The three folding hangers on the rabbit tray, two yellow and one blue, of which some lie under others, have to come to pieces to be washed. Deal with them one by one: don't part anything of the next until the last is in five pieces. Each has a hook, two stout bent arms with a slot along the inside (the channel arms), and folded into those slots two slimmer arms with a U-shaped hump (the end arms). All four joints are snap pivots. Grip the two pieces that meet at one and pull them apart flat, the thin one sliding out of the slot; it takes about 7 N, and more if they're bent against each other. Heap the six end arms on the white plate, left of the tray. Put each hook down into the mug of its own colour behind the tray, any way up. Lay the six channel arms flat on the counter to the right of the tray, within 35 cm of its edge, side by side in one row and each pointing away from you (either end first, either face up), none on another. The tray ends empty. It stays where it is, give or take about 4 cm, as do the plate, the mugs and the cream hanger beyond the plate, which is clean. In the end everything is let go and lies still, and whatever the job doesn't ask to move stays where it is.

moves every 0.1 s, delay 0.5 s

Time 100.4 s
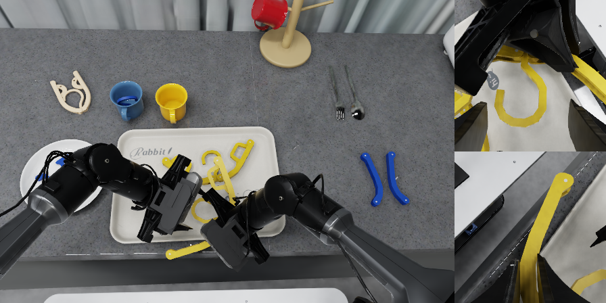C562 R503674290449584484433473569012 L494664303563578498460531414067

hold
L504504499499501500500
L508509499498503501500
L510512499497503502500
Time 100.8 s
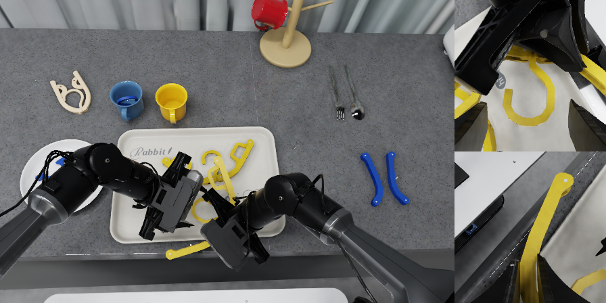C562 R503674290449584484433473569012 L494663304563578501461533414067

L510514499497503502500
L509513499497503502500
L508512500497503502500
L505509500498502501500
L502506499
L501504499
L501503498
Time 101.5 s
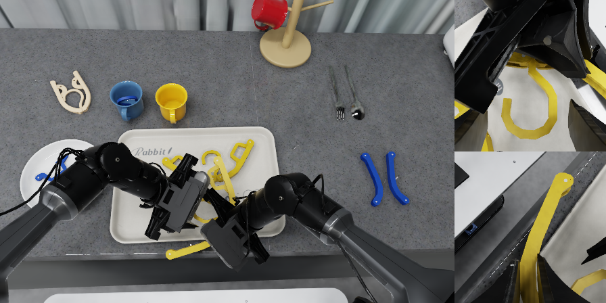C562 R503674290449584484433473569012 L497666304562578498458530414067

L501503498499501500460
L501503498499501500460
L500502499499501500460
L500501499499500500460
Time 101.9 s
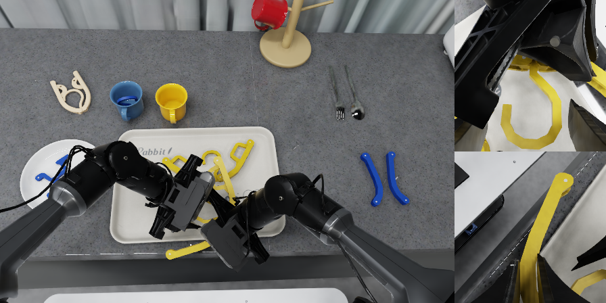C562 R503674290449584484433473569012 L498667304561579496457529414067

L500501499499500500460
L500501500500500500460
R503502495498500499490 L498500505501499500490
R506506491495499497490 L496499510503497501490
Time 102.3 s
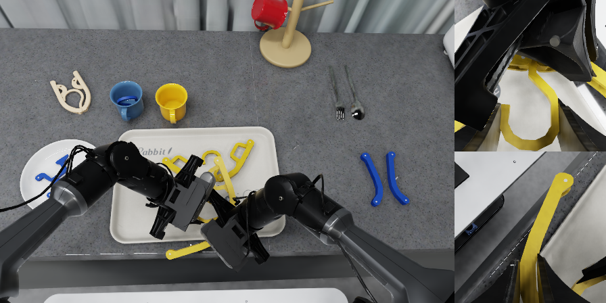C562 R503674290449584484433473569012 L499668304561579495457528414046

R509508487494499496490 L494499513504497501490
R511509484492498495490 L492498515505496501490
R510509484492498495490 L493498515505497501490
R512511481491498494490 L491497518506496501490
R514512478490497493490 L489497521507495501490
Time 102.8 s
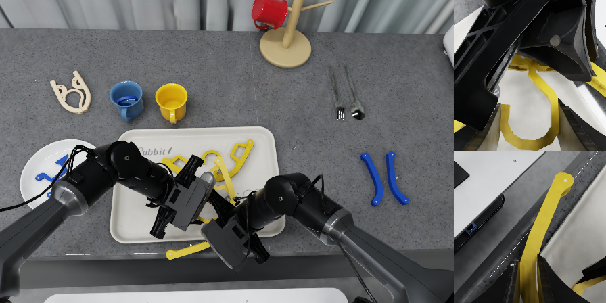C562 R503674290449584484433473569012 L499668304561579495457528414046

R516513477489497492490 L489496523508494501490
R515512478489498492490 L489496522507494501490
R512508483491498494490 L491495518506495501490
R508506488494499496490 L493494512505497500490
R508507488494499496490 L493494511504498500490
R508507488494499496490 L494494510504498500490
R507505490495499497490 L495494508504499500490
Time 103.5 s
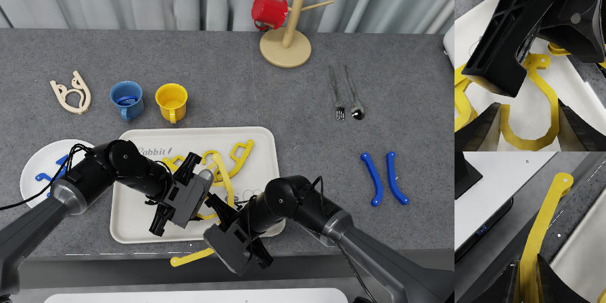C562 R506676286453585479431479569012 L497669307561580499459530414046

R506504492496500497490 L496494506504499500490
R505503493496500498490 L497494506503499500490
R504503494496500498490 L497494505503499500490
R504503494496499498490 L497494505503499500490
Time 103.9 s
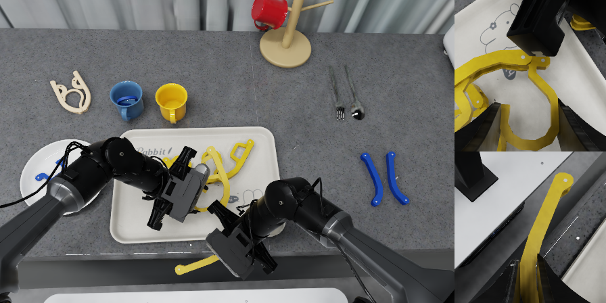C562 R508678284455586475430484569012 L496669310560580503461532414046

R504502494496499498490 L497495504
R503502495497500498490 L499495503
R502502497 L500497502
R502502499
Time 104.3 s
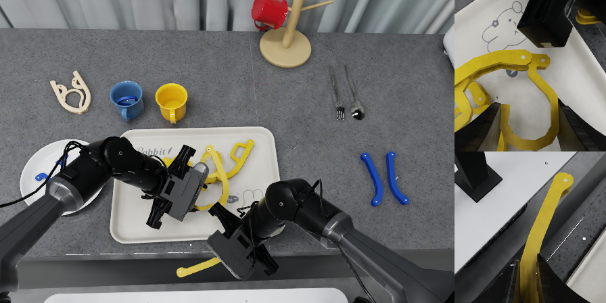C562 R508678283456586474430485570012 L495669311560580504461533414046

R501501499
hold
hold
hold
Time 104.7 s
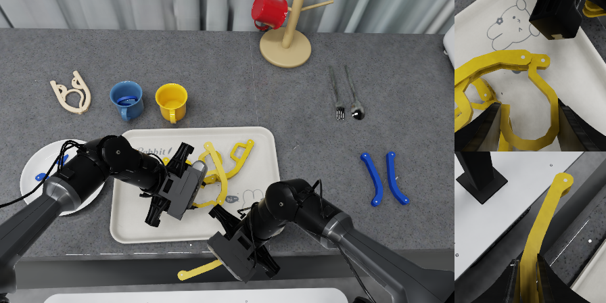C562 R509678282457586472429487569012 L495668312560580506462535414046

R506498502499505500490 L498500498498496498490
R512495505499510501490 L496501497496492497490
R518490506499517502490 L493503495493486496490
R521486507500522503490 L493504493490482494490
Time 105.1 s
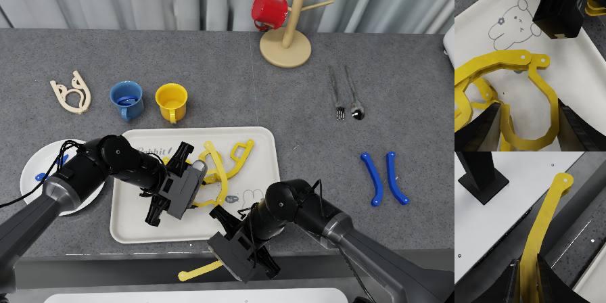C562 R509678281457586472429488570012 L495667312560580506462535415046

R520485508500524503490 L492505493489479494490
R519485509499525504490 L492505493489478493490
R519488511499525504490 L491505493488478493490
R519490514500525505490 L491505494488479493490
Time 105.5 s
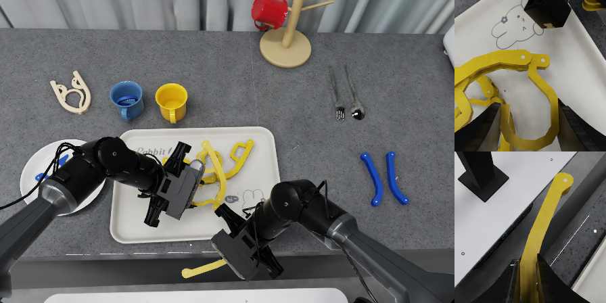C562 R512678282456586474434489574012 L494667312561579508466535413046

R521493518500525505490 L491505494488479493490
R522495522500525505490 L491506494488479494490
R525497526500526504490 L492507493488478494490
R527499528500526504490 L493508492488478494490
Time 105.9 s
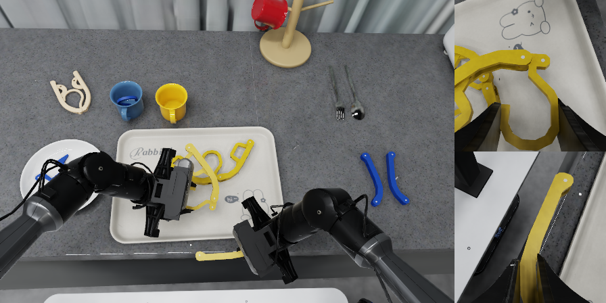C562 R520674285449585486456488589012 L491667310563576515488529405046

R530500529500525504490 L495508492489480494490
R532501530500525505490 L497509492490482494490
R521500522501516504490 L499508494492488496490
R522500520501516503490 L499508496493490497490
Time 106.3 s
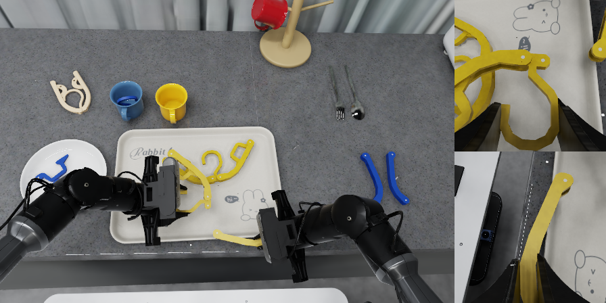C562 R528672290444583501482487598012 L488668308564573523512520403046

R527500522500519503490 L498507496494491498490
R533500524500523504490 L498508496494492498490
R535499524500524504490 L498508496494492498490
R534498522500524504490 L499508498495495499490
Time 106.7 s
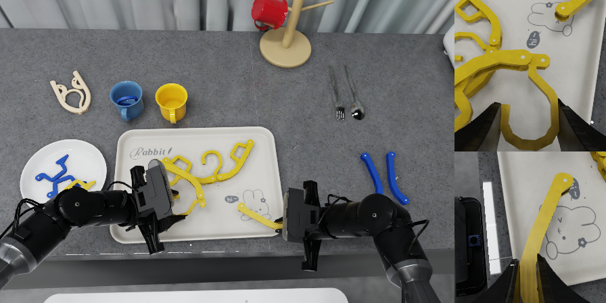C562 R538673298444582516511489599012 L485668306563571530534510406046

R534497521500525504490 L500507499496497500490
R535496521499526504490 L500507499497499501490
R536495522499526504490 L500507499
R537494523500527504490 L500507499
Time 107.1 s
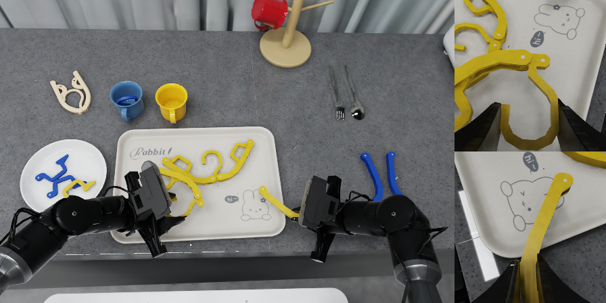C562 R548673304447580528532489594012 L485668305563570533543504410046

R537493524501527504490 L500507499
R537494525501527503490 L500507499
R538494525501527503490 L500507499
R540495525502527502490 L500506500
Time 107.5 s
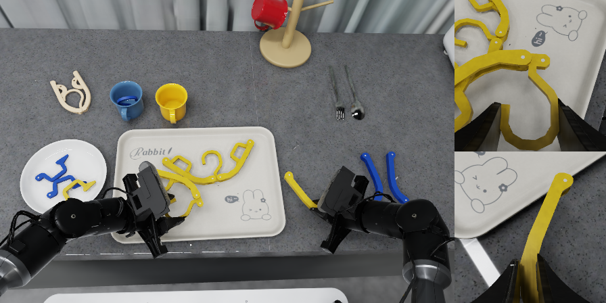C562 R558672309454580539556492583012 L484669304563570534546502411046

R542496525502528502490 L500504500
R542502525502527502490
R540507523502525502490
R532506519503518500490
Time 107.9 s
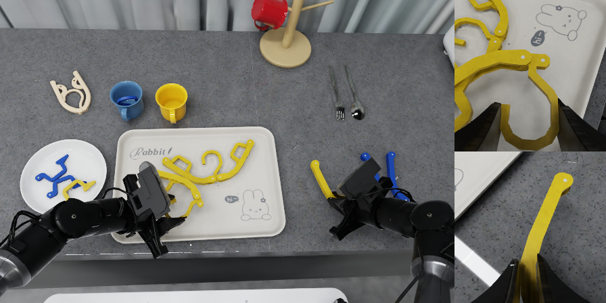C562 R568672314463579548576497565012 L484669304563570533546501411046

R523509514503512499490
R516513510503508499490
R514514508503506499490
R513510508503505498490
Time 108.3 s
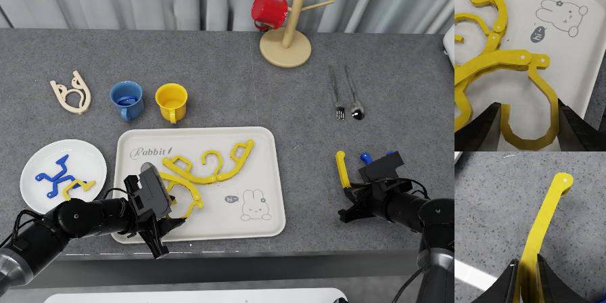C562 R579673319474579555591501542012 L484670304562571533546501411046

R512507507503504497490
R510506506503503497490
R509507506502502497490
R508505505502502497490
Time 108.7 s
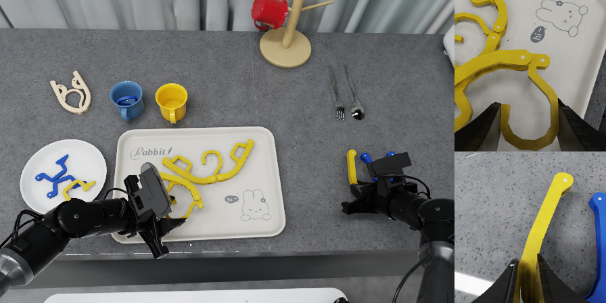C562 R583677322479579558595503531012 L484670304562571533546501411046

R508505505502502497490
R508505505502502497490
R507506505502501497490
R507504505502501497490
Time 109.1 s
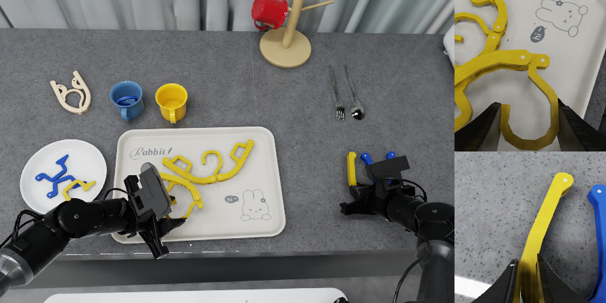C562 R584680323480578559596503529012 L484670304562571533546501411046

R506501505502501497490
R506500504502501497490
R506500504501501497490
R506499504
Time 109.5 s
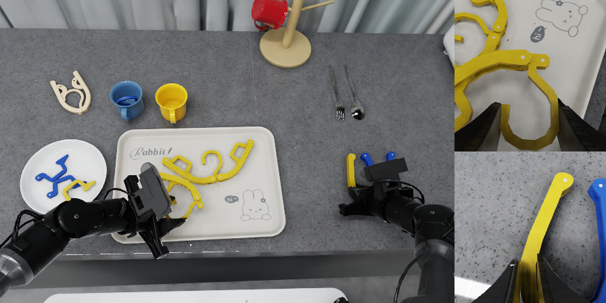C562 R585683323480578559596503528012 L484670304562571533546501411046

R506499503
R505499503
R504499502
R503499502
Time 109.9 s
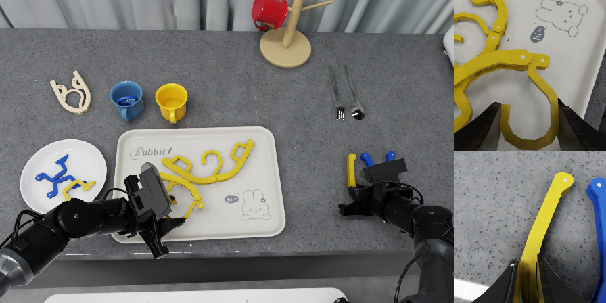C562 R585684323481578560596502528012 L484670304562571533546501411046

R502499501
hold
hold
hold
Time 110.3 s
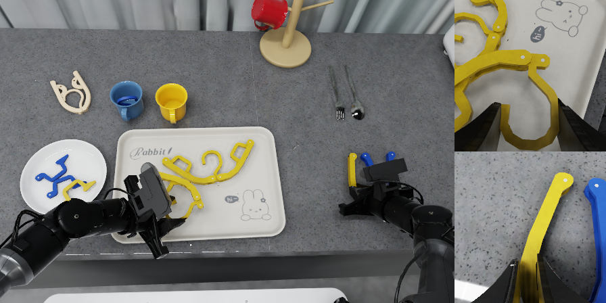C562 R586684324482578560596501527012 L484670304562571533546501411046

hold
hold
hold
R500500500500500500514
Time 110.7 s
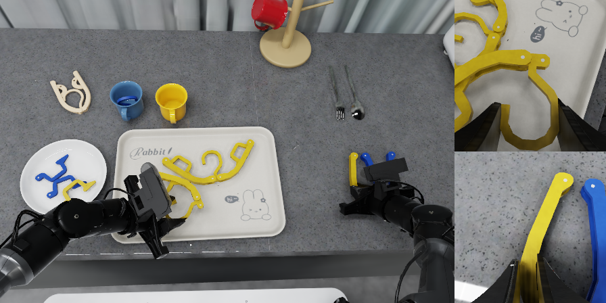C562 R586684324483578561596500527012 L484670304562571533546501411046

R500500500500500500512
R500500500500500500509
hold
hold
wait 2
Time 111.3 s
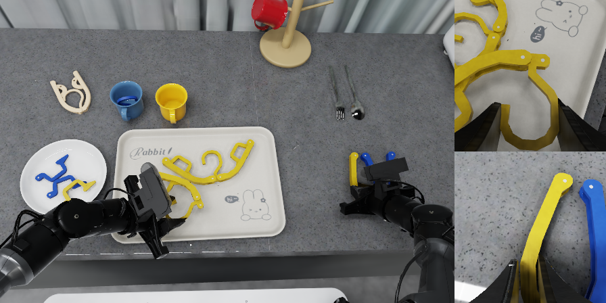C562 R587684324483578561596500527018 L484670304562571533546501411046

hold
R498489496504501497500
R497478493508502494500
R484472490509499493500
R472474489508497494500
R462483490504493497500
R458490493502492499500
R470496496500495500500
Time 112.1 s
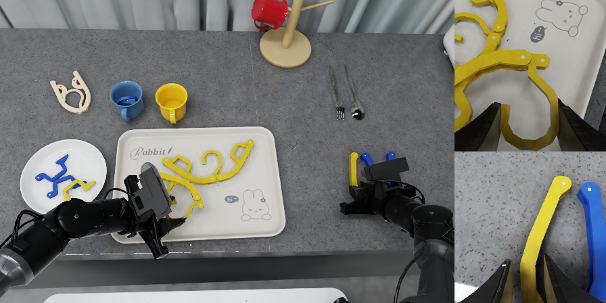C562 R586681324485576563596497527023 L484670304562571533546501411046

R471496497500495501506
R469495498500493501506
R475495500501495501500
R473494501501494500500
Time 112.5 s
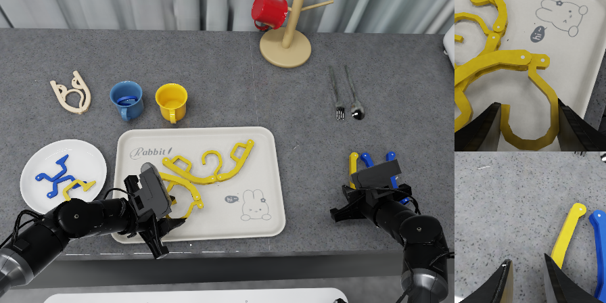C562 R577673321485572568593488533023 L484670304562571533546501411046

R469491502502493500500
R475491503503495500500
R474490504503495501500
R470488505503493501500
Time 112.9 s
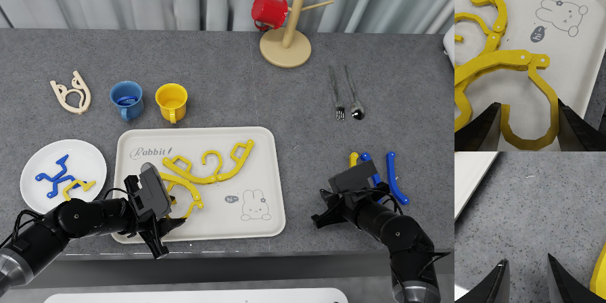C562 R564672318477573564589490544029 L484670304562571533546501411046

R475488506503495501500
R473489506503495501500
R468491506502494501500
R474492508503496501500
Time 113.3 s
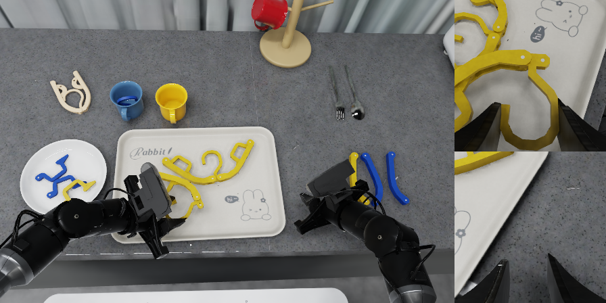C562 R554671316469574560584491554029 L484670304562571533546501411046

R472490508503496502500
R467489508504495502500
R472489509504496502500
R469488509504497503500
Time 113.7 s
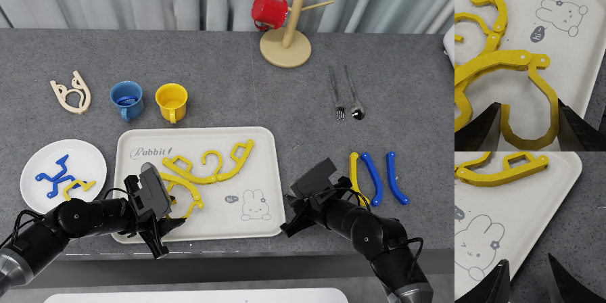C562 R543669314462574556578493562029 L484670304562571533546501411046

R465487509504496503500
R470487509505497503500
R468486509506498504500
R463485509506497504500
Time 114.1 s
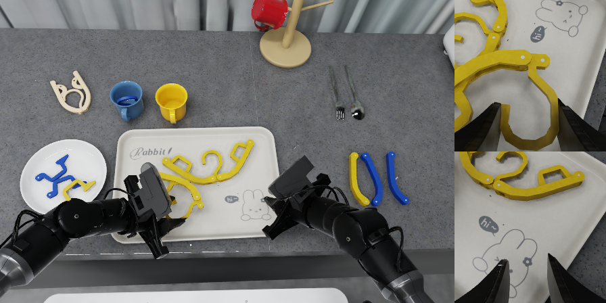C562 R533668313457575550572495569029 L484670304562571533546501411046

R468485510506498504500
R465484510506498505500
R461483509506498506500
R466483509507498506500
